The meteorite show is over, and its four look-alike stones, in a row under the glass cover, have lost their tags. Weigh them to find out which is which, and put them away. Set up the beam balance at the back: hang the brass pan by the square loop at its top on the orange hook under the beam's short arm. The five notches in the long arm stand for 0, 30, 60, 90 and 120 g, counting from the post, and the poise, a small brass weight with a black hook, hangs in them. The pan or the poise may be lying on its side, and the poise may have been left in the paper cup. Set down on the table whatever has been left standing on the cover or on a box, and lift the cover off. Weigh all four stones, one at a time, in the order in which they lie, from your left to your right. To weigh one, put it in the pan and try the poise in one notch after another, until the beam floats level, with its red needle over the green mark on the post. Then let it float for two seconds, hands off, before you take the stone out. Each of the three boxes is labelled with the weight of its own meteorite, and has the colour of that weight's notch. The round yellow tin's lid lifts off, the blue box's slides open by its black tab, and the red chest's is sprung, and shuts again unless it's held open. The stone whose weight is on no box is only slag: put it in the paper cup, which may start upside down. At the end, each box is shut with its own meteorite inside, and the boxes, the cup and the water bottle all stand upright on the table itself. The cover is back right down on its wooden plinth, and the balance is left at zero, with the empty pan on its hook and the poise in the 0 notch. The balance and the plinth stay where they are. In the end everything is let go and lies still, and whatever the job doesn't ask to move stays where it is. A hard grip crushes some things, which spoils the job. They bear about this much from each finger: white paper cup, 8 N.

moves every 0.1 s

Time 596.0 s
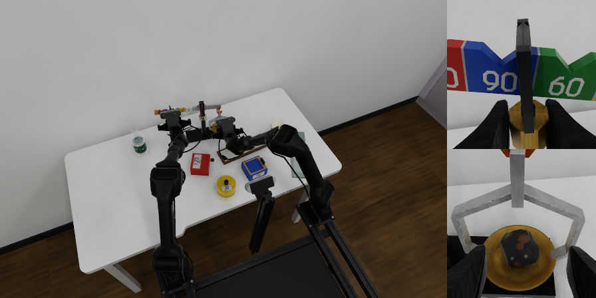C554 R497770481486544589598495518050 L445755477477530593597499524022

L536496508
L533497507
L519494504
L510492502
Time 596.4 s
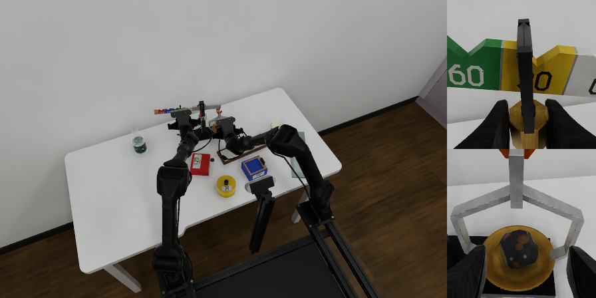C554 R497770481486544589598495518050 L455756479479531593597499523022

L503495501
L500496501503499501490
L501497501503499501490
L501500501503499501490
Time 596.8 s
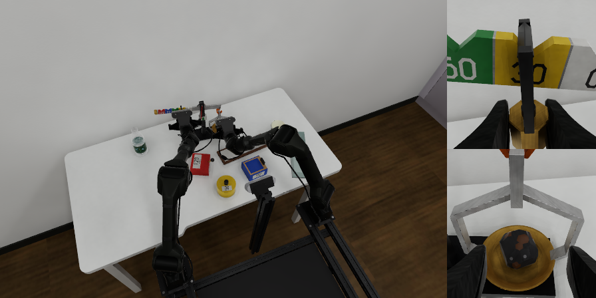C554 R497770481486544589598495518050 L455758479478530593597500523022

L500502501
L501504501
L501507500
L501508500
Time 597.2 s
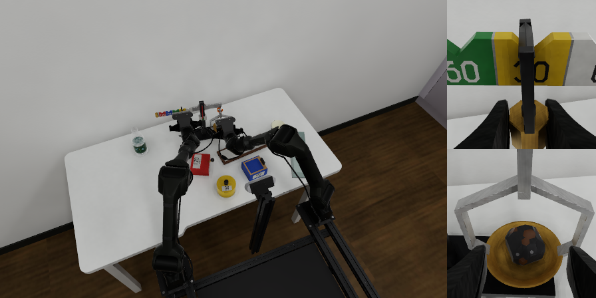C554 R497770481486544589598495518050 L455760480478530593597499523022

L501506500
L500503499
L500500499501500501519
L499498499501499501519
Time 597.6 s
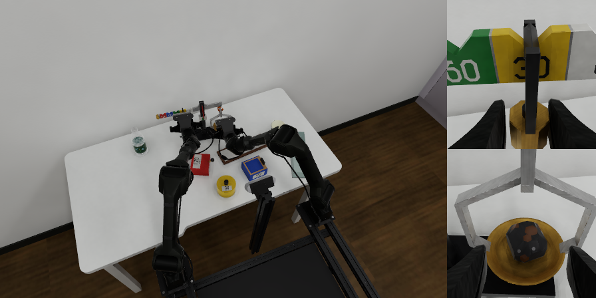C554 R497770481486544589598495518050 L456762480478529593597499523032

L499498499501499501513
L499498499
L499498499
hold
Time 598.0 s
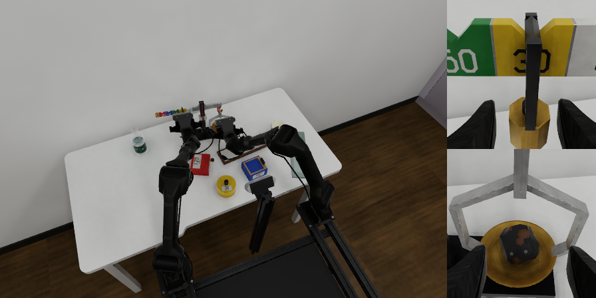C554 R497770481486544589598495518050 L455761480477528593597500524039

hold
L504497492
L505496486
L507493483
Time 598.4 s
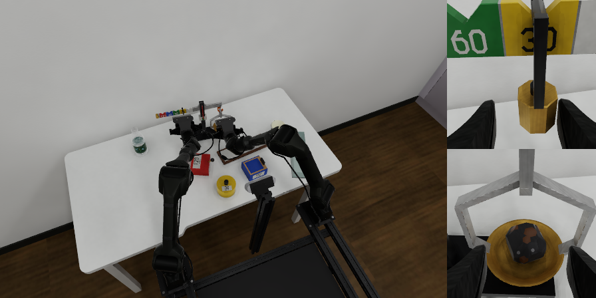C554 R497770481486544589598495518050 L455763477476530592597501525039

L507488487
L506486490503501499500
L505487492
L505489492
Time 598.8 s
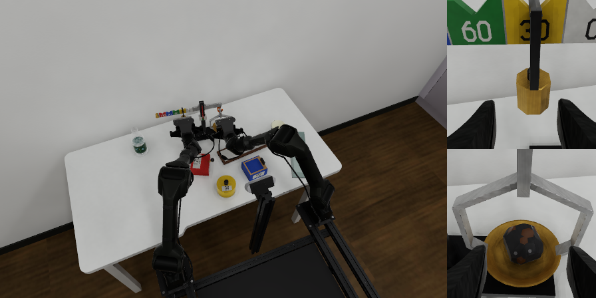C554 R497770481486544589598495518050 L456762473477530593597500524039

L506489492
L506489492
L506489492
L505490495
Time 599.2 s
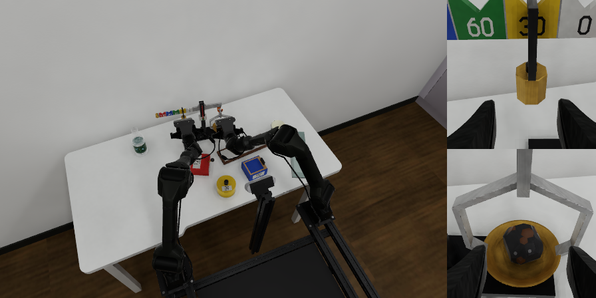C554 R497770481486544589598495518050 L457761470477530593597500524039

L504491498
L503491500
L503492500
L503493500
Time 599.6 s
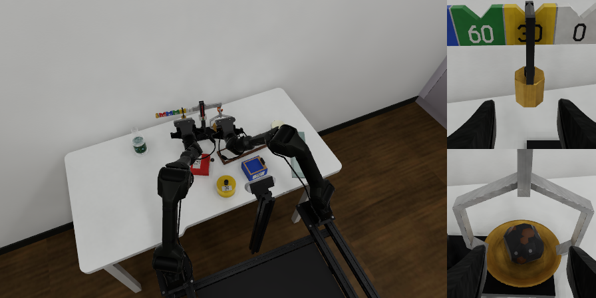C554 R497770481486544589598495518050 L457760470477529593597500524039

L502496500
hold
hold
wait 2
L509486497502503499500
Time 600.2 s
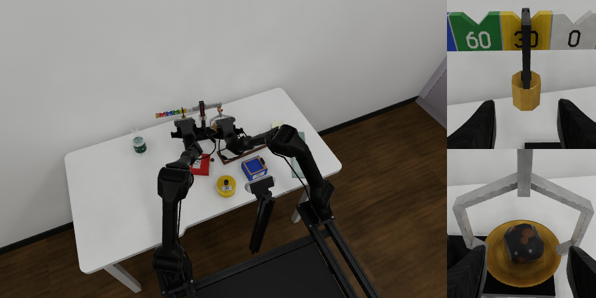C554 R497770481486544589598495518050 L458759470477528593597499524039

L518472493503505497500
L530454490506508496500
L537445488507511495500
L539441485507512494500
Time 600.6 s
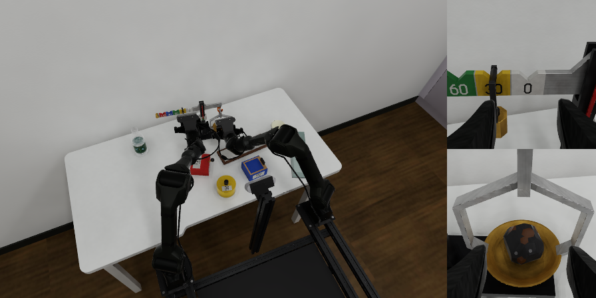C554 R497770481486544589598495518050 L466743467486521597599494516039

L538441483506513493500
L533442479506512493500
L530442477506512493500
L525441474506512493500
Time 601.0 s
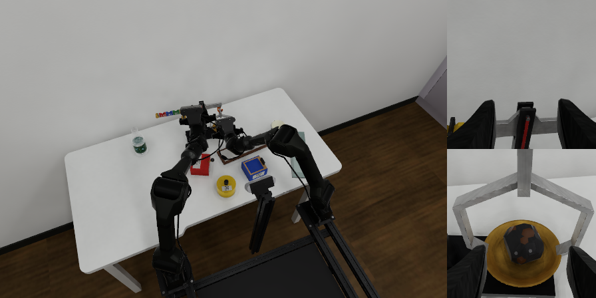C554 R497770481486544589598495518050 L476721460500512599599485502039

L521441472506512493500
L515441469506511493500
L510441467505510493500
L503443464504509493500
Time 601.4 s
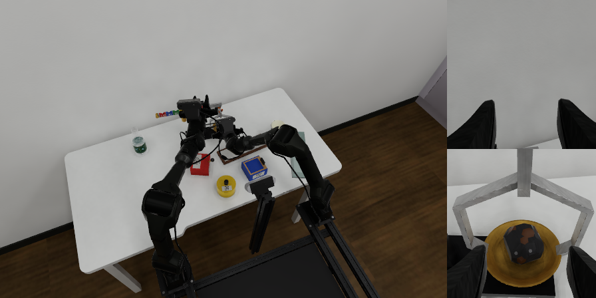C554 R497770481486544589598495518050 L481699450511502599597477489039

L497445462503508494500
L487449460502506494500
L479452460501503495500
L471457458499501495500
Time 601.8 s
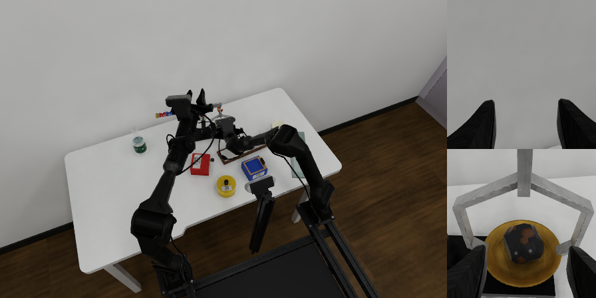C554 R497770481486544589598495518050 L477679436517496598594471482039

L467461457498500495500
L467471461496498495500
L470479466495497495500
L472484470494497495500
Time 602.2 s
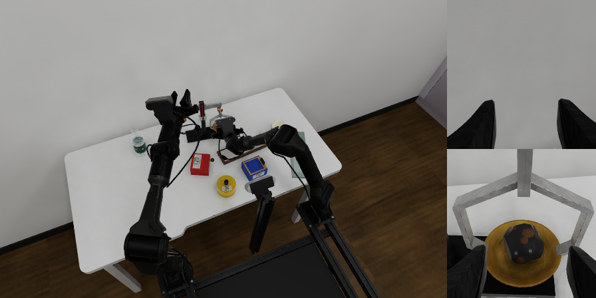C554 R497770481486544589598495518050 L466668423515497599592465485039

L480491479495497497500
L476497481493495497500
L470502480491492496500
L464505479489490495500
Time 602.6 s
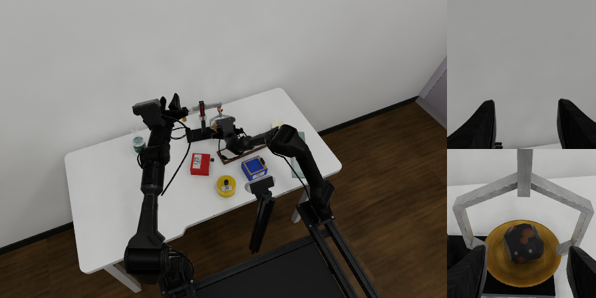C554 R497770481486544589598495518050 L458666416508503600592460494039

L462510480488487494500
L460515483487485493500
L468514489489487494500
L467518491489486494500
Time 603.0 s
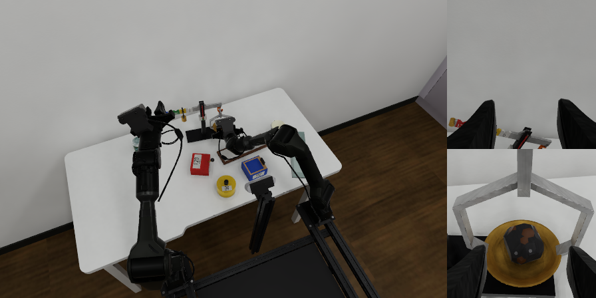C554 R497770481486544589598495518050 L447669411494515599588454512039

L466522492489484494500
L472518494491487494500
L473524496490486494500
L472530498488485494500
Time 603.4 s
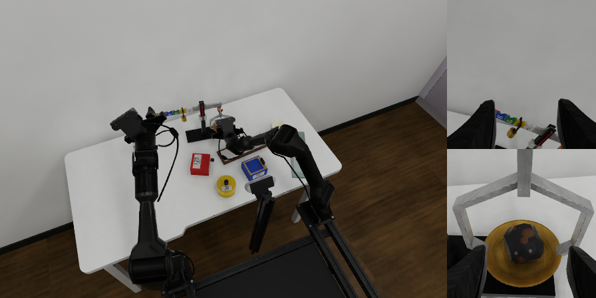C554 R497770481486544589598495518050 L439674409481525595582451529039

L476528499489487494500
L480536504488488495500
L485545510486488495500
L486549513485488494500
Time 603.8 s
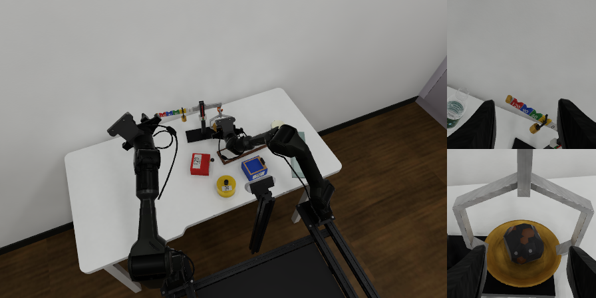C554 R497770481486544589598495518050 L434682409470535589574450544039

L494551515485491495500
L502551516486494497500
L508551517486496498500
L506541514489497499500
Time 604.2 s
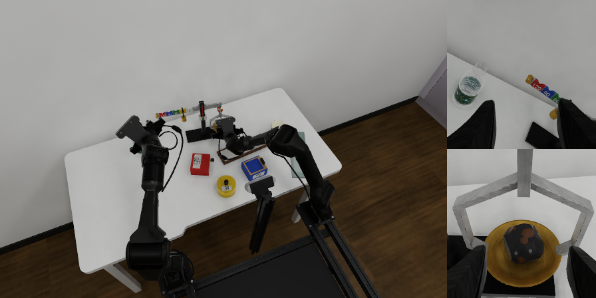C554 R497770481486544589598495518050 L435695414467546582569453555039

L510539513489499500500
L515539513489500501500
L520543514488501501500
L515537511490501501500
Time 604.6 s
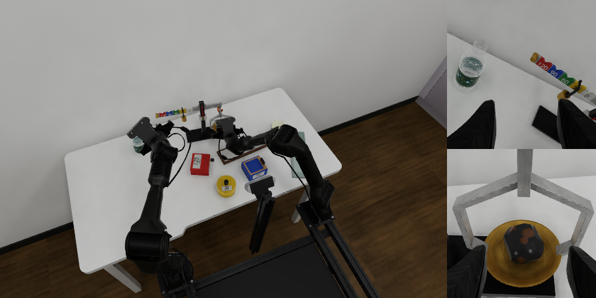C554 R497770481486544589598495518050 L441705417468553579571458557039

L517536509490502502500
L521537508490503502500
L526540509489504503500
L519535507491503502500
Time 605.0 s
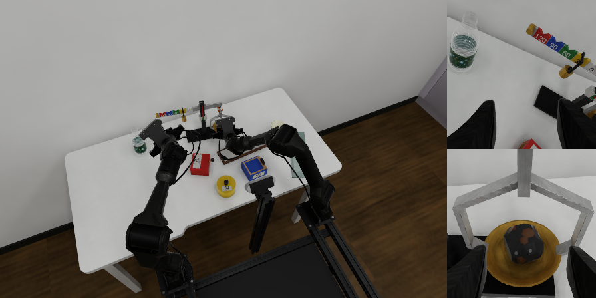C554 R497770481486544589598495518050 L448715419471558576574463556039

L520534505491503503500
L523535503491505503500
L529538503490506503500
L522533502491504503500
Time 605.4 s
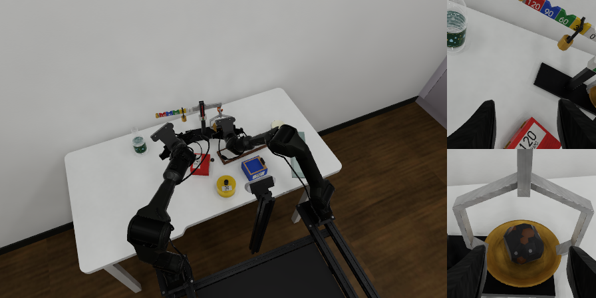C554 R497770481486544589598495518050 L457723420475563573578469554039

L523532501492505503500
L525533499492506504500
L530536498491507505500
L524530499493506504500
